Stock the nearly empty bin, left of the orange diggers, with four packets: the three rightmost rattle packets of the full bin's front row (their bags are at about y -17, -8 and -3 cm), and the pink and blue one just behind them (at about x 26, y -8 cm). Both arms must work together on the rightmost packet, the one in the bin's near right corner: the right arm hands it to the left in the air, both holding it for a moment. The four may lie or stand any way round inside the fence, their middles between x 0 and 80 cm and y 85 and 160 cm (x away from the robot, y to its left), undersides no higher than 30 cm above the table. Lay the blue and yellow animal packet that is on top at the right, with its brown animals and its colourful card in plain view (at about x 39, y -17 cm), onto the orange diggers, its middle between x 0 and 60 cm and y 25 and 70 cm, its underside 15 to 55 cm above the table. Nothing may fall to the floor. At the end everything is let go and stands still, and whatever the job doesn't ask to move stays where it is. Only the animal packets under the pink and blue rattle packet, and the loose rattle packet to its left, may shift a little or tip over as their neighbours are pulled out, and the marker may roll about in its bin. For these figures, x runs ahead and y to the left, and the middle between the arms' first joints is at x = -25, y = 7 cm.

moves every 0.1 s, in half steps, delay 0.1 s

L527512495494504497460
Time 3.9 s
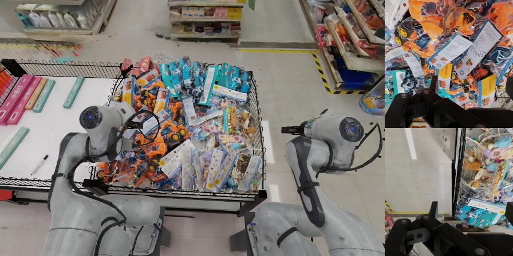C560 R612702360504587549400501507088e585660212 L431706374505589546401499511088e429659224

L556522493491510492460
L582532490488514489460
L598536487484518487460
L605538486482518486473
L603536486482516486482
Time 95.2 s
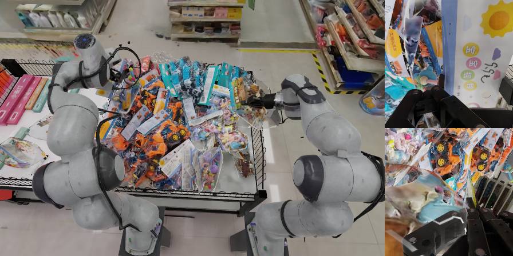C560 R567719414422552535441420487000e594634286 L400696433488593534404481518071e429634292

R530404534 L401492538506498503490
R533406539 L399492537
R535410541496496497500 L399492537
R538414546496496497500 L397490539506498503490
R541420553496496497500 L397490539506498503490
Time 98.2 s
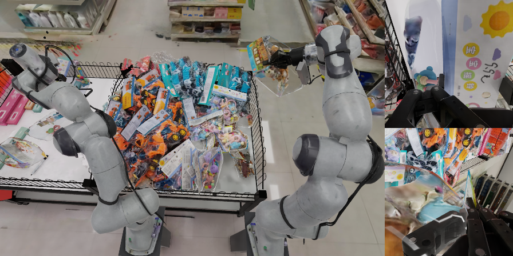C560 R587675437422553533441421487000e600639302 L314726461485592537403479511071e403673346

R499500496 L486582522502498500490
R499500496 L488584520
R499500496 L489584516500496498490
R499500496 L489586516
R499500496 L487586514
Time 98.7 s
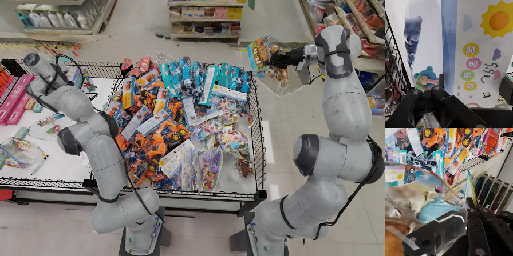C560 R587675437422553533441421487000e600639302 L315741465485592536403480512071e402680349

R499500496 L487584516502496498490
L485586513
L485586513
L483584515502494500490
L481584513
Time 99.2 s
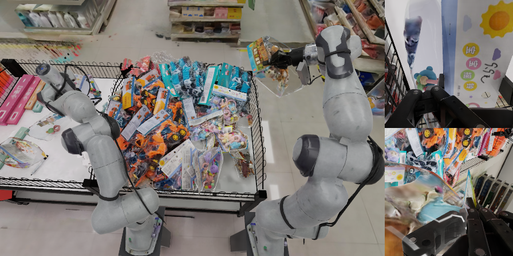C560 R586675436422553532441420487000e600639301 L316761467487593534403481513071e401688352

L482586511
L480586510
L478586506
L477586504
L477584504
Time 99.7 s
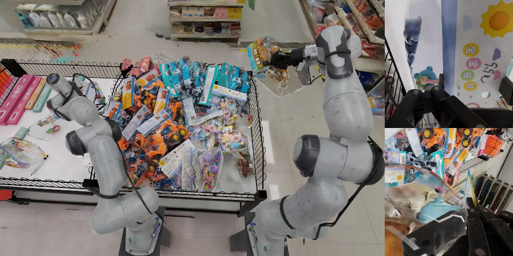C560 R586675436422553532441420487000e600638301 L317779468487593534402482512071e399697354

L475556503
L475548503
L477540504
L477536502
L477534502
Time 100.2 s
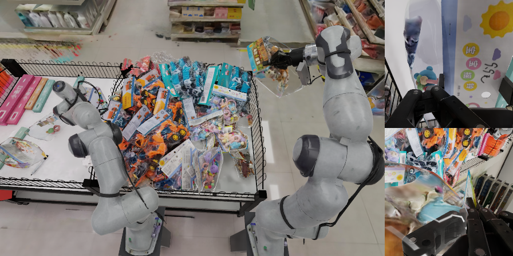C560 R586675436422553533441420487000e600638301 L317791469487593534402482512071e398704355

L477530502e486546497
L475518501
L477512502
L477510502
L479510502
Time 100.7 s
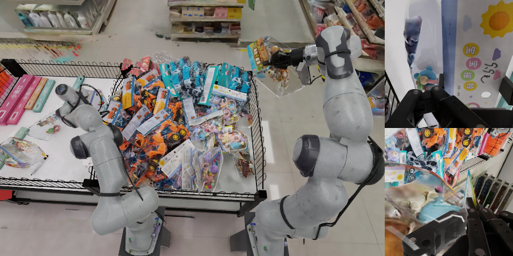C560 R587675436422553533441420487000e600638301 L317797469486593534403481512071e397709355

L479512502
L479514502
L477512502
L478508500
L478506498
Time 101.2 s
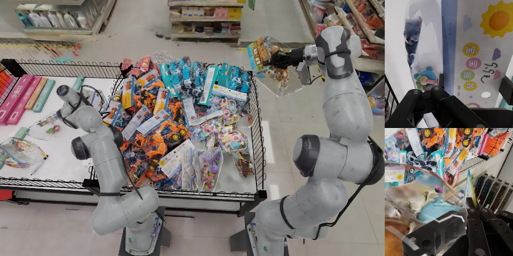C560 R587675436422553533441420487000e600638301 L317799469486593534403481513071e397711355

L480506496
L480506496
L480506496
L480504496
L482504497
L486504497
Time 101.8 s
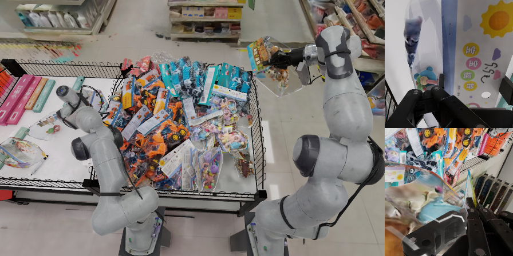C560 R587675436422553533441420487000e600638301 L315799469486593535402481511071e396712355

L492504498
L498504500
L500504500
L502504498
L502504498
